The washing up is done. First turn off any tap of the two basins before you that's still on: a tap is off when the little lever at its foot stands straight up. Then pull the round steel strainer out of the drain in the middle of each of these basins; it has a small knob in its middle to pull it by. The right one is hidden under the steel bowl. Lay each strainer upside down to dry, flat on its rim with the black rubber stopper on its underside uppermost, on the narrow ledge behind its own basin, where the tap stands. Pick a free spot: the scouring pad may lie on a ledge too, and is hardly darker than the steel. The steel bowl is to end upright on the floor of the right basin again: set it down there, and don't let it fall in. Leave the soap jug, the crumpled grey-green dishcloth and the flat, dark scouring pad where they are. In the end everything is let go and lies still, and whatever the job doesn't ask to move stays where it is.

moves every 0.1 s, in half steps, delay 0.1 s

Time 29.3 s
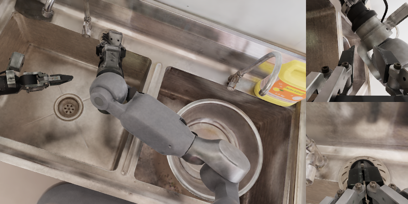C570 R505710377501551586600501499006e579672260 L478684322596516525520403483027e366611251

R499506502e504488507
R499508502e505488509
R501506502
R502510501
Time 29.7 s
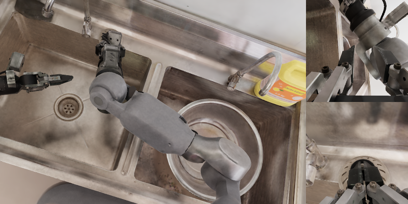C570 R504710377500550587600501499006e579670261 L478684322596516525520403483027e366611251

R500500500
R500500500
hold
hold
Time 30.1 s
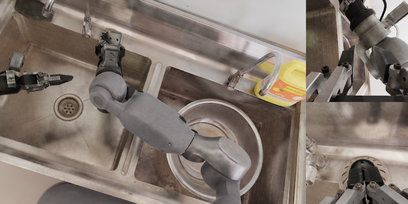C570 R504710377500550586600501499006e579670261 L478684322596516525520403483027e366611251

R500502500501500502519
R500502500501500502519
R502502499500500500516
R502502499500500500506
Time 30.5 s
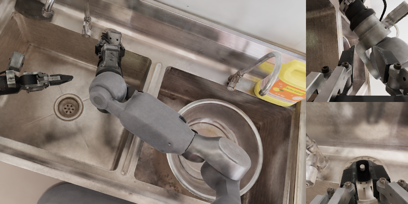C570 R504710377500550587600501499021e579670261 L478684322596516525520403483027e366611251

hold
hold
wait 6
R499492482 L500500500500500500513
R500484465 L500500500500500500513
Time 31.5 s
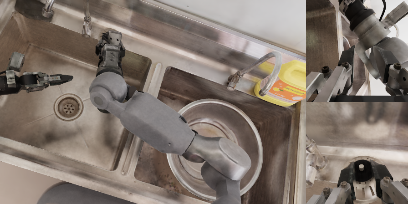C570 R504710376501550587600501499024e580670260 L478684322596516525520403483031e366611251

R502472449499500504500 L500500500500500500509
R508462441500502508500
R516452446500506515500
R521450450498506521500
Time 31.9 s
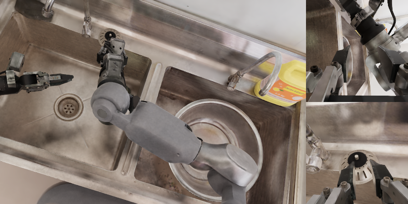C570 R506705367500550586600505497024e585672257 L478684322596516525520403483039e366611251

R518460468501504516500
R523460472501508518500
R527454465499510525500
R527456471500508521500
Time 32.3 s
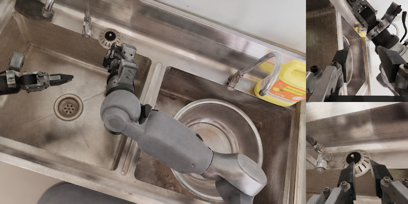C570 R510697359497551586598519492024e591673251 L478684322596516525520403483039e366611251

R527454471500508521500 L511502495497500503500
R529450465499510525500 L523504491495500506500
R527454471500508523500 L523500491497500505500
R527456471500508523500e515518465 L537502485494500508500
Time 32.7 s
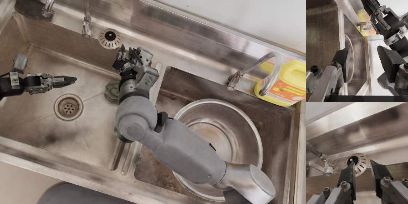C570 R516688353494551586593535486024e596675245 L480685321595519525523404486039e366611251

R532452466499510525500e514520461 L555508476489500513500
R527458471498508521500 L553498474490502509500
R524460474499506519500 L555498474490502507500
R526458474500508521500 L561506474489500512500
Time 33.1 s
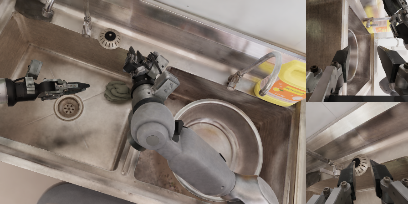C570 R521679347490551586585549480024e599677239 L489688317593529524531405493039e366612251

R529456471500510523500 L572502467487502512500
R520470482502506514500 L548496478494502508500
R522474481499506513500 L548496478494502508500
R529470477499508517500 L558508477489498513500
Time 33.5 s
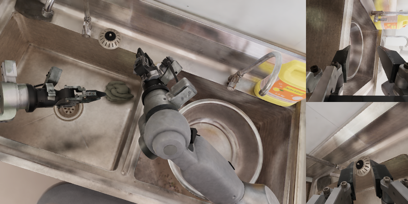C570 R526673342488550586577560476024e602678234 L500690312590539521540408501039e366619252

R535460475500508521500 L572498469488500510500
R524474483499506513500 L548494478493502506500
R534478488499508511500 L546496480493502506500
R544480485498510515500e530488473 L557506480489500512500
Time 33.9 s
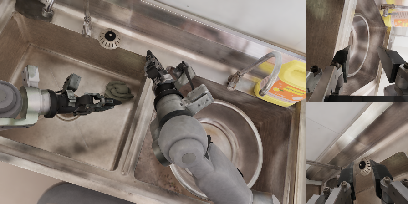C570 R531667338487549586568568472024e605678230 L511692307586548518548413508039e368633254

R556474486499512517500e538482466 L570502469487500512500e549620527
R537482491501506510500 L546498480494500508500e537584519
R544486494500508508500 L547494482493500506500
R557490490496510514500 L555506480489500513500
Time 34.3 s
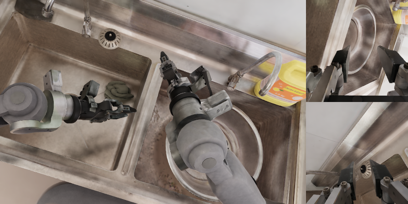C570 R541664335487549586558574466024e611675223 L522695302580559514557419516039e378654260

R571484492498512515500 L572502467487502512500
R551488496500510508500e532476472 L546500480491502507500
R546492495498510509500e532474474 L544504481491502507500e565556529
R554488493497510511500 L555514480489498513500e590568539
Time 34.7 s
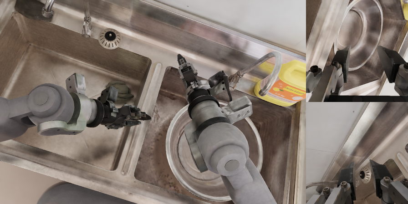C570 R550662334489550586550578462024e615673217 L532696297576565509562424521039e390666268

R567486493497512511500 L570506469487500512500
R544490496498508507500 L544504481492502509500
R539492497500506506500 L542510486493500510500
R541494497498506509500e523476471 L552520479490498517500
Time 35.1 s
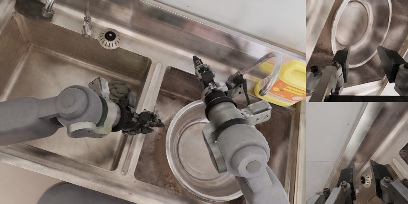C570 R560660332490550586541581458024e620669211 L543699292569573504569433528039e409677277

R547494497498510509500e525472472 L562518470490502515500
R531496499499506502500 L552534472493502519500
R510498499 L543550475496502524500e577480559
L535546475498504521500e561466560
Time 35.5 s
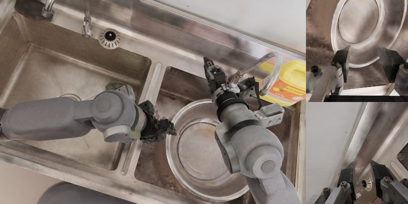C570 R566659332491551586536582455024e623666207 L553704286560580499576443531039e425679284

L520552484504504522500
Re512484497 L513564482507504523500
Re514480498 L512568478505504526500e558474535
L511566480505504524500e560464541
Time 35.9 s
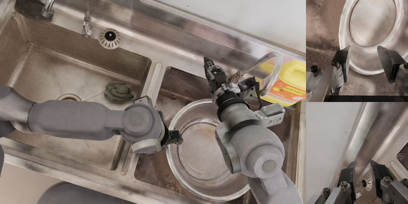C570 R566659332491551586537582455024e624665207 L558715281546589500585456528039e437675292

L509560489508504521500
L505552488507504519500
L504540491504502515500e542470523
L503524497503500510500e525462530
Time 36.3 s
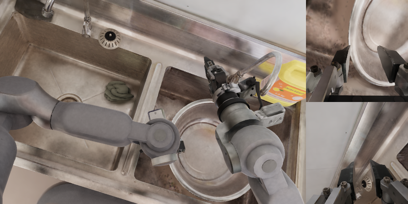C570 R566659332491551586537581455024e624664207 L560726278534594502591467524039e448671297

Re512484497 L501518504504502507500
Re512482497 L503520497502502508500
L503520495502502508500e526472518
L501516498502500506500e523464522
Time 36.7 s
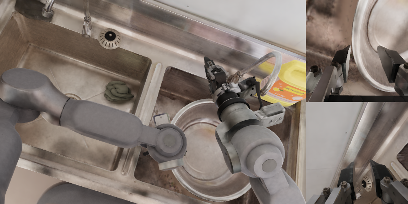C570 R567659332491551586537581455024e626662206 L560730276528596503593472522039e453666301

L501514504504500505500
L502514499504502505500
L502514499502502506500
L502512499
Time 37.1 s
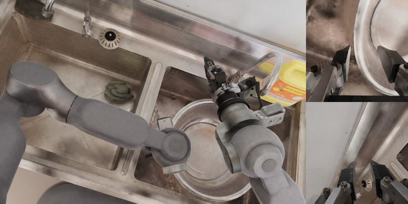C570 R566659332491551586537581455024e626662206 L561733276525597505594474521039e456662303

L501506502e510486507
Re506490498 Le507484509
Re506490498 L499500504
hold
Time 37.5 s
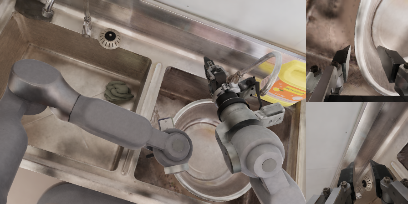C570 R566659332491551586537581455024e626661206 L561734276524597505595476521039e458661304

hold
hold
L505514503
L509530504
L509546502
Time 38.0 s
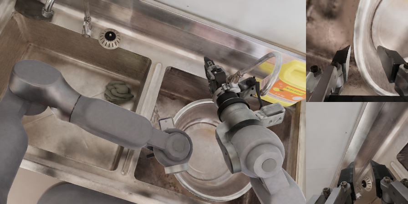C570 R566659332491551586537581455024e627661206 L562736276524597505595475521039e458661303

L509552502
L509552504
L509550504
L507544502
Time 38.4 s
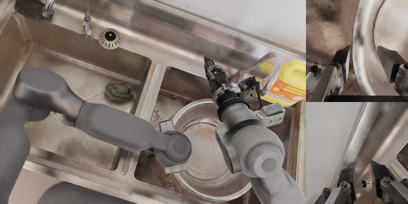C570 R566659332491551586537581455024e627660206 L564746277524597505595475521039e460665301

L507540502
L505532503
L502524501
L502514499501500502461
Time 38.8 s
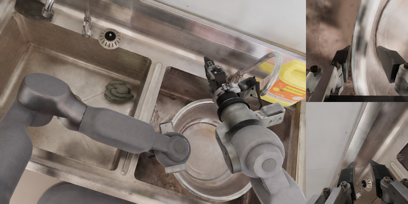C570 R566659332491551586537581455024e627660206 L565753277524597505595476521039e461668299

L502508499501500502461
L500502500500500500473e498508494
L496504499500500500479e494508495
L496504499500500500479
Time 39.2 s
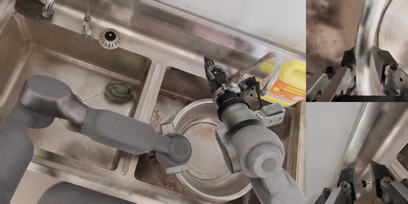C570 R566659332491551586537581455024e627660206 L566754277524597506595475521022e462669298

L496502499501500502479
L496502499
L496502499
L494496500
L494490500
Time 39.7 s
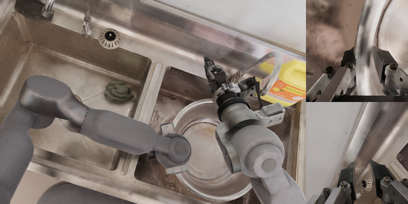C570 R566659332491551586537581455024e627660206 L566754277524597506595475521022e462669298

L492474500
L490458501499498498490
L490440501
L487432499499498498481
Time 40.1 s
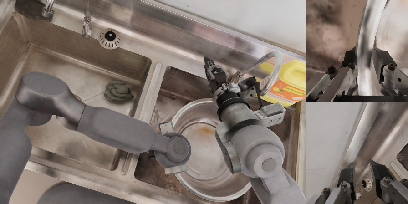C570 R566659332491551586537581455024e627660206 L563748277523597506595476522019e460667300

L488428501501498496483
L485428504502498493486
L479430508502498491488
L485424515504500486488
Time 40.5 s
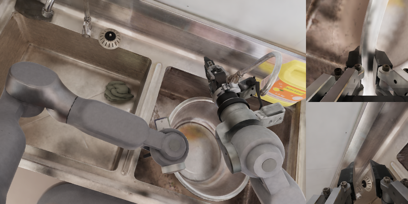C570 R566659332491551586537581455024e627660206 L558736277524597506594475524013e455662303

L482426518506500484488
L482428518505500482490
L478426519505504480490
L482418518507508475490
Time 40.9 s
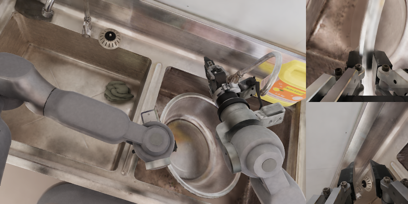C570 R566659332491551586537581455024e627660206 L551724280531595508592468523013e442658305

L476416517507514473490
L471414515506522471490
L467414516508524471490
L467412514510526468490
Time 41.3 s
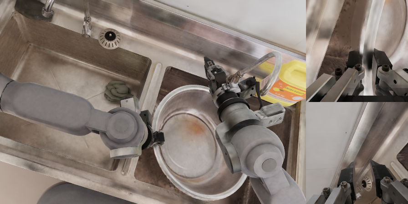C570 R566659332491551586537581455024e627660206 L542709284549587505587451509013e418652301

L464414512510526468490
L463414515508526471490e386480431
L452426516507520473490e392480421
L447434517505512474490
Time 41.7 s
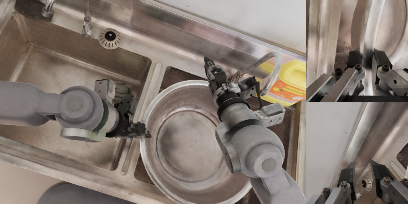C570 R566659332491551586537581455024e627660206 L533696286563578498578437493013e396646291

L440456515503502480490
L441472511501496487490
L447482505499496490490
L449486504499492490490
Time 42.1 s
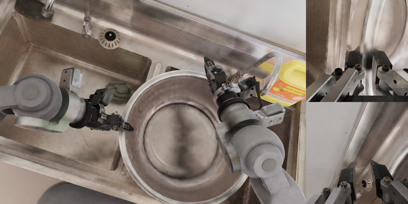C570 R566659332491551586537581455024e627660206 L519690289570571498571430492013e378636273

L443492506498488492490
L437496506496488495490
L465492502498494494490
L465494502498494494490
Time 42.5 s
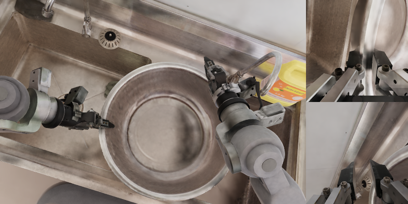C570 R566659332491551586537581455024e627660206 L505691291572569502569428500013e367621256

L452492501498490492490
L434498509498486494490
L463496502498492494490
L465496502496494495490
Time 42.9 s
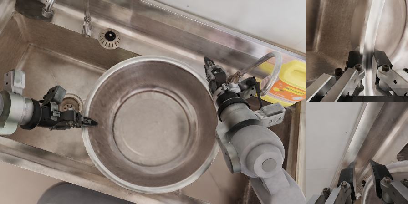C570 R566659332491551586537581455024e627660206 L494692292573568506567426507013e364609244

L452494507496490493490
L435500512496486495490e507418452
L461498509499492496490e508442477
L466498504499494496490
